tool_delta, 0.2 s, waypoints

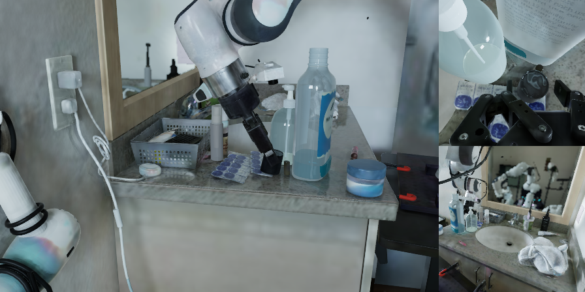R 111 278 828, 51 86 1, 3 0 -100, 64. Camera 315, 0 29 96, 100 0 0

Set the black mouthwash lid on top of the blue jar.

R503498503500500501501
